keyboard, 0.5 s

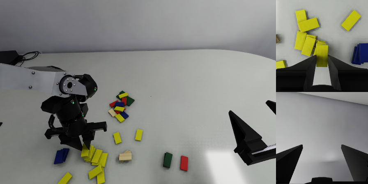R 244 244 178, -20 3 98, -97 12 -20, 88. L -181 425 176, 3 98 -20, -99 0 -13, 20. Camera 474, -2 71 70, 100 3 0

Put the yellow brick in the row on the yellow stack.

L> a1 f6 x11
